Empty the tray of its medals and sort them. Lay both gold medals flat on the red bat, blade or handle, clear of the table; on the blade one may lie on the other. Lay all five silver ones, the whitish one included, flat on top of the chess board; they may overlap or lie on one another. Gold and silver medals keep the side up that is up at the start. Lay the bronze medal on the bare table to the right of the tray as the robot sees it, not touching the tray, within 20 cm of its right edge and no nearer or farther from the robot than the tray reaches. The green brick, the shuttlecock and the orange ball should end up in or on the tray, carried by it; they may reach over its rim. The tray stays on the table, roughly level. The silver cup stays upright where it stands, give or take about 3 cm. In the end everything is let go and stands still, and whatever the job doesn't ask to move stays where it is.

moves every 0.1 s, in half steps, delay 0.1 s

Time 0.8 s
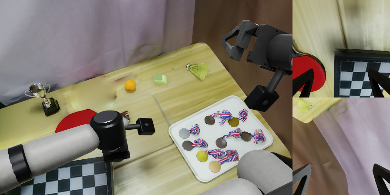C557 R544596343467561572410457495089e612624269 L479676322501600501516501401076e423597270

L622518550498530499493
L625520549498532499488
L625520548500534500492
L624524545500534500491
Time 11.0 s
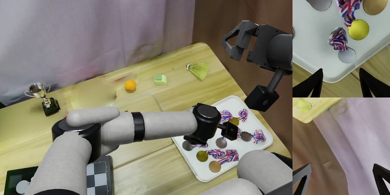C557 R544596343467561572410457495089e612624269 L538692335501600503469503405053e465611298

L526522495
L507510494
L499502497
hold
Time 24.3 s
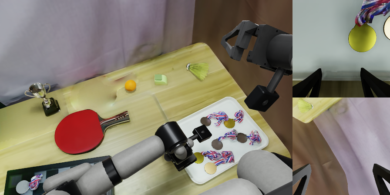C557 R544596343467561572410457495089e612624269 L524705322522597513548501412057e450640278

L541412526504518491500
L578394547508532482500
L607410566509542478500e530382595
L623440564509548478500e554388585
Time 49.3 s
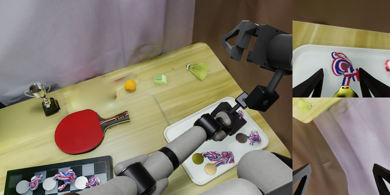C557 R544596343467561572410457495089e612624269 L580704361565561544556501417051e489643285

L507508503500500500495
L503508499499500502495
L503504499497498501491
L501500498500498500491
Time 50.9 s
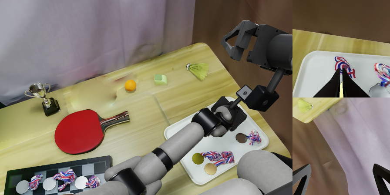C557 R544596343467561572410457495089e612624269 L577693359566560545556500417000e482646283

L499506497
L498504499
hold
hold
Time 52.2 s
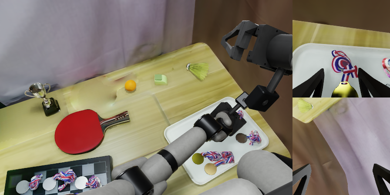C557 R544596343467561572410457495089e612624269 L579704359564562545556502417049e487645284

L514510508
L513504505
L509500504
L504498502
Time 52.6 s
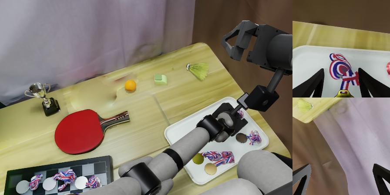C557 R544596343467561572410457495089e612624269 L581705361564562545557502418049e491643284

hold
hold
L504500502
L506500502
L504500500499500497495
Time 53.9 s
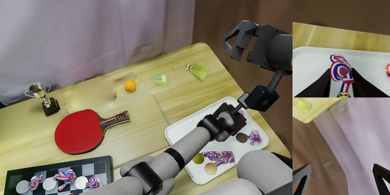C557 R544596343467561572410457495089e612624269 L582706361565562545557500418029e492643285

L500500500500500500495
L500500500500500500495
L500498500500500500495
L500500500500500500505
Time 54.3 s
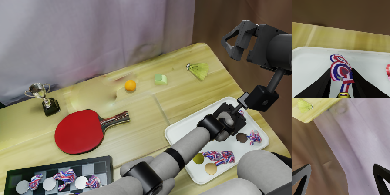C557 R544596343467561572410457495089e612624269 L582706361565562545557500418029e491643284

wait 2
L500496500
L500492500
L493478495
L484466491
L474458485
L466458482
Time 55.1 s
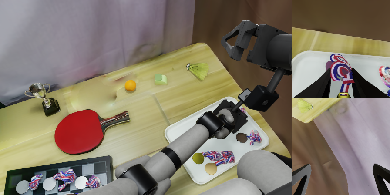C557 R544596343467561572410457495089e612624269 L580698360566561544556499417029e487645284

L477478488
L489500495
L497508497
L497506497
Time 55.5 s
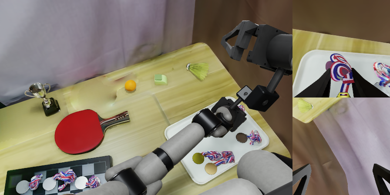C557 R544596343467561572410457495089e612624269 L578693359566560545556500417029e483646283

L497506497
L496506498
L498504499
hold
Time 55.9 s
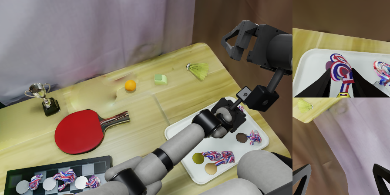C557 R544596343467561572410457495089e612624269 L577694359566560545557500418029e482646282

hold
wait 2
L463484495
L428470492
L388472493
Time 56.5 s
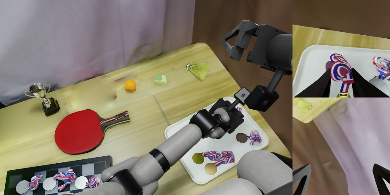C557 R544596343467561572410457495089e612624269 L572691356566561544556500417029e475647281

L364482494
L352492493
L356496486
L360494488
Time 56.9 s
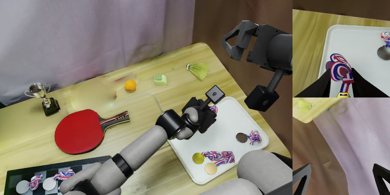C557 R544596343467561572410457495089e612624269 L545688354565561545557501418029e453645274

L360492488
L359492489
L360494488
L360496488
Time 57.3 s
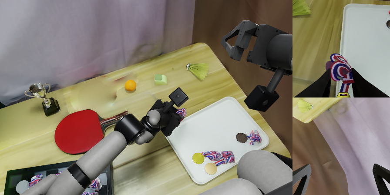C557 R544596343467561572410457495089e612624269 L517686352565562545557500418029e434638264

L361498486
L361500486
L362502484
L364504485
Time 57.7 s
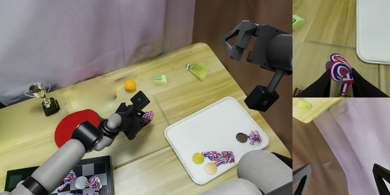C557 R544596343467561572410457495089e612624269 L490687349564562545557500418029e421629253

L365508485e467466449
L365516485e477476456
L365530481
L384542478
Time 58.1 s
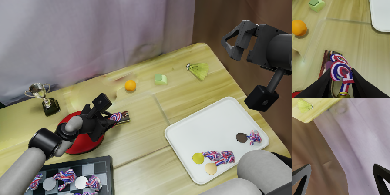C557 R544596343467561572410457495089e612624269 L463688347565561545557501418029e415623245

L400542485
L428544490
L450548490
L479542493
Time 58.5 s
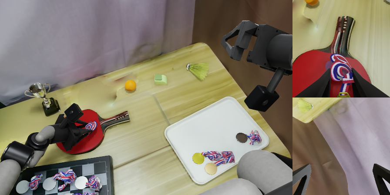C557 R544596343467561572410457495089e612624269 L445698344564562545558500418029e415624243

L496534498
L504516502503504499516
L504506502501504498516
L504498502501504498511
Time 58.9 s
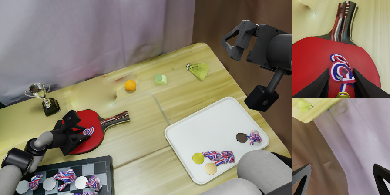C557 R544596343467561572410457495089e612624269 L444703344565562545557500418043e416627244

L501496503
L501496503
hold
hold
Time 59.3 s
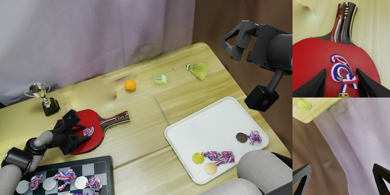C557 R544596343467561572410457495089e612624269 L444702344565561544556500417044e417627244

hold
hold
hold
L513474499
L527446498499502502500
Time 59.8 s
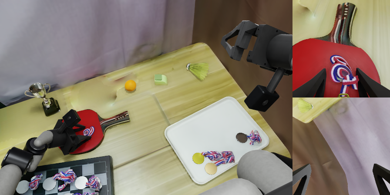C557 R544596343467561572410457495089e612624269 L445702344566561544556500417044e416626244

L561432499501508503500
L585438498500510504500
L611456494499514502500
L620466493499516502500
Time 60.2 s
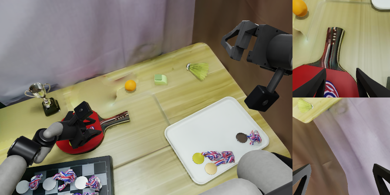C557 R544596343467561572410457495089e612624269 L462689343568562538549500413044e415622244

L624474497500514504505
L630474500503514503505
L632480500502514501505
L628486499501512503500
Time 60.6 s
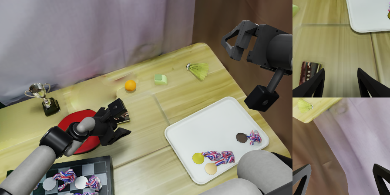C557 R544596343467561572410457495089e612624269 L486687342570564531540500408048e418625250

L631488498501512503500
L634486499502514501500
L632490500502514501505
L633492499502512501505
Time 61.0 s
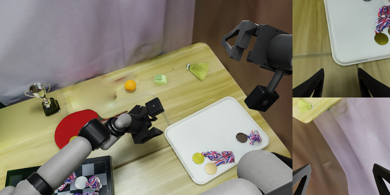C557 R544596343467561572410457495089e612624269 L513685341573565523530500405051e427632261

L628500499501510503500
L632500496501512503500
L633500497501514503500
L632504494501514503500
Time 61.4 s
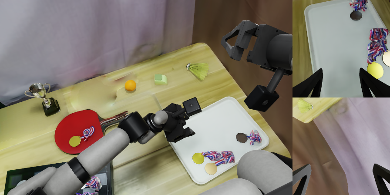C557 R544596343467561572410457495089e612624269 L538686341573567517522500402054e441638273

L632506494501514503500
L632508494501514503500
L630510495501514503500
L627510492500514500500
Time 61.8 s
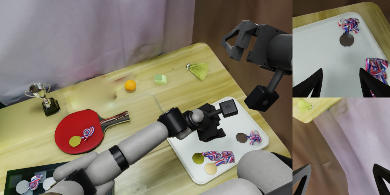C557 R544596343467561572410457495089e612624269 L564689341572569510513501401054e460640283

L610512491500512500500
L597512490500510500500
L577514493500508500500
L561518493
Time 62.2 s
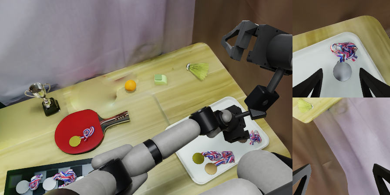C557 R544596343467561572410457495089e612624269 L582693340572569505507500400054e476640287

L533510494
L512502492
L502498496
hold
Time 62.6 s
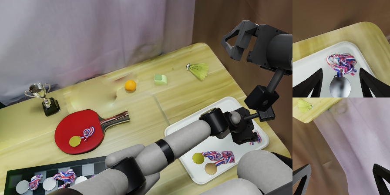C557 R544596343467561572410457495089e612624269 L586695339572569504507499400054e482640288

hold
hold
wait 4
L511528500500500500495
L520552499500500500495
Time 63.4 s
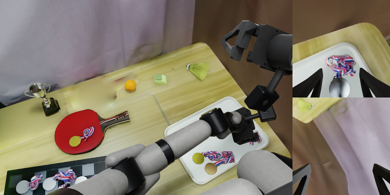C557 R544596343467561572410457495089e612624269 L587696339573569504505500400052e484640287

L523556497497500501492
L527536498501500498495
L524512504
L518504503
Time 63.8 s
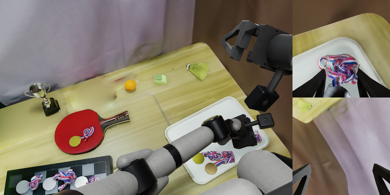C557 R544596343467561572410457495089e612624269 L591705338572569503505500400044e489640287

L507506503500498500495
L506506502500498500495
L502506501500498500491
L499506502500498500491e504512491
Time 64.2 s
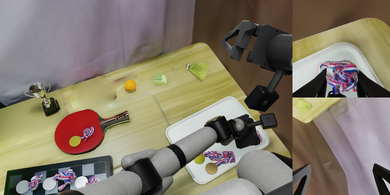C557 R544596343467561572410457495089e612624269 L592706339573569503505500400036e491640287

L499500502500498500491e502512490
L498500499496498500491
L488484497496500500491
L483462499498500499491
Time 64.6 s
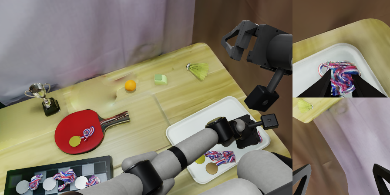C557 R544596343467561572410457495089e612624269 L592705338572569504505500400025e490641286

L474452500500500500495
L467450501499500502495
L476472501499500502495
L488494502500500500505e492508494
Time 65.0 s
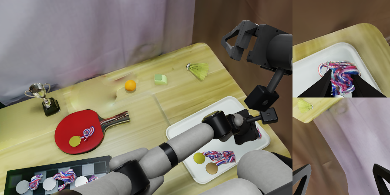C557 R544596343467561572410457495089e612624269 L588695339572569504505502400025e484641286

L497502501e501510492
L496506500
hold
L500496504
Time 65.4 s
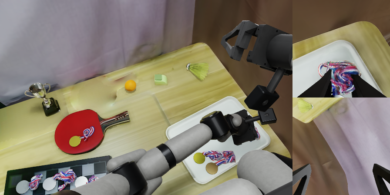C557 R544596343467561572410457495089e612624269 L587696338572569504505500400025e483642286

L498498504
hold
hold
hold
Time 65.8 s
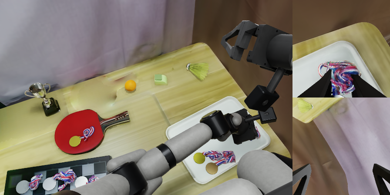C557 R544596343467561572410457495089e612624269 L587696338572569504505500400025e481642285

hold
L466486488
L433470479
L396476470
L374488465
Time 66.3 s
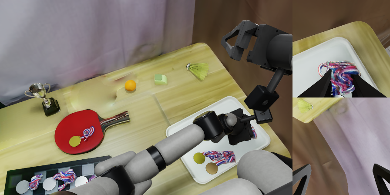C557 R544596343467561572410457495089e612624269 L577689335574568505505501400025e470643282

L365494459
L365496459
L367494460
L367494460
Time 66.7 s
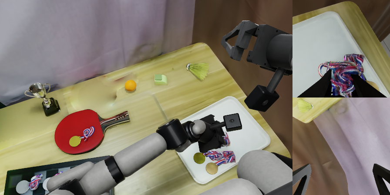C557 R544596343467561572410457495089e612624269 L551687326573569504505500400025e446641273

L367494460
L368494458
L368494458
L368496458
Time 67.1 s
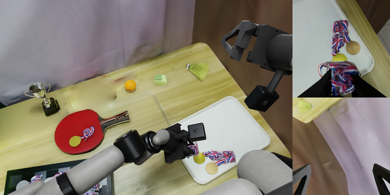C557 R544596343467561572410457495089e612624269 L526684318573569504505501400025e426630259

L368496458
L368496458
L370496459
L371498457
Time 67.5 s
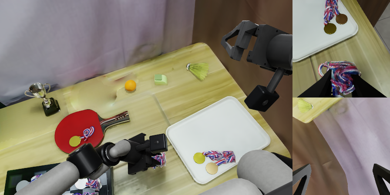C557 R544596343467561572410457495089e612624269 L500683310572569504505501400025e414614243

L371498457
L370500459
L368504458
L366508458
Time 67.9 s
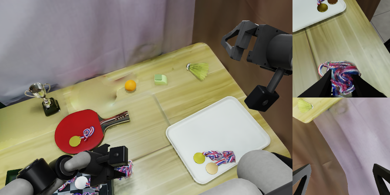C557 R544596343467561572410457495089e612624269 L475682301573569503504501400025e411599231

L371508457
L372510458
L375516457
L379520458
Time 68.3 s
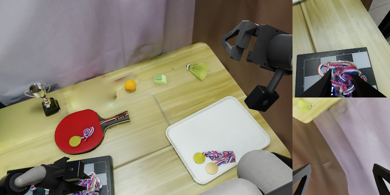C557 R544596343467561572410457495089e612624269 L449684293572569503504501400025e411591226

L393526465
L405532467
L432538476
L454542485
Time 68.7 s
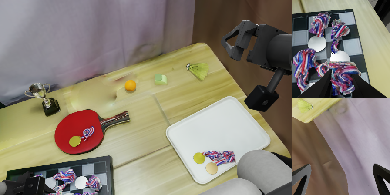C557 R544596343467561572410457495089e612624269 L427690286571571503505499400025e410594226

L482538492
L494534498
L501520503503500499515
L501510503503500499515
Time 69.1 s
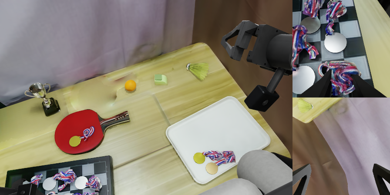C557 R544596343467561572410457495089e612624269 L425696284572569503505499400029e410600227

L501502503503500499511
L500500504
L500500504
L502500505
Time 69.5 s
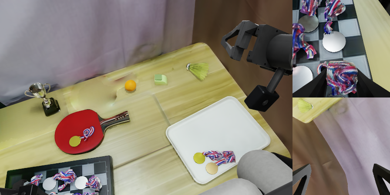C557 R544596343467561572410457495089e612624269 L425696284572569503505499400039e410600227

L500500504
hold
hold
hold
hold
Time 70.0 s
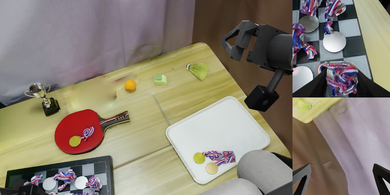C557 R544596343467561572410457495089e612624269 L425696284572569503505500400039e410599227

L515472506501502503500
L527444509502506505500
L563434522507516514500
L583444526509520521500
L611458529511526522500
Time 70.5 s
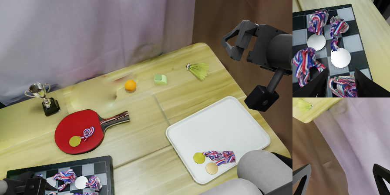C557 R544596343467561572410457495089e612624269 L437686289566575499495504400039e411591226

L616470533512528524500
L620480534511528522507
L627484539511526520507
L630490536510526517507
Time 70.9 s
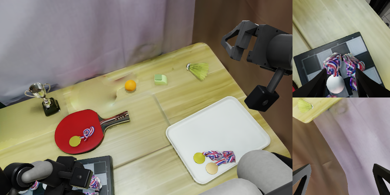C557 R544596343467561572410457495089e612624269 L460682297552586495476509403045e411591229

L633492534508526516500
L631498535508524516506
L635498534509526515500
L636500532508526516505
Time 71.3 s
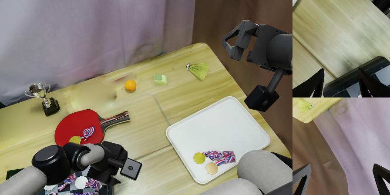C557 R544596343467561572410457495089e612624269 L485683304539592493459510409051e413603243

L638500533508526516500e548560630
L637504535509526515500e566548638
L626510541511526520500
L630510536511528520500
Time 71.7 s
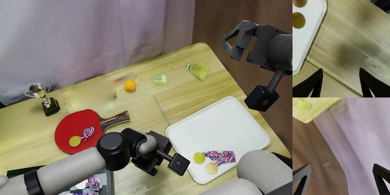C557 R544596343467561572410457495089e612624269 L511684313526596494443510418053e425615267

L635512530509530519500
L628514531509530521500
L623516532511530522500
L609520524509524519500
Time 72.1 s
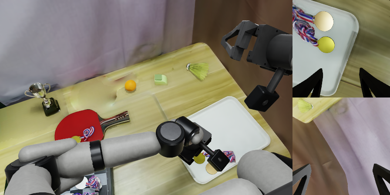C557 R544596343467561572410457495089e612624269 L535689320510599497427505431053e447621287

L596522518507520514500e613486551
L572528508503514508500e586486533
L551530508504510506500
L527516503
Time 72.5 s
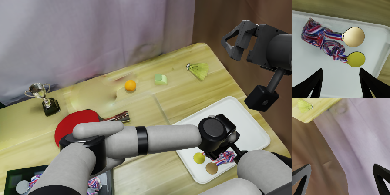C557 R544596343467561572410457495089e612624269 L550694325502600501421502439053e465620295

L509510493
L503502493
L500504494
L498504495
L499504493
L500504496
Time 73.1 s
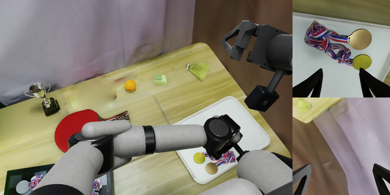C557 R544596343467561572410457495089e612624269 L551695324501600501421501439053e468620296

hold
hold
hold
L500524496500500500495
L500548494498500499495
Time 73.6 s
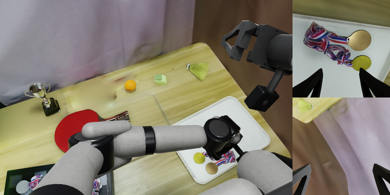C557 R544596343467561572410457495089e612624269 L552696323502600501420502440052e468622295

L500552496497500501491
L500540504500498500491
L506520502503500499491
L504514502502502501495
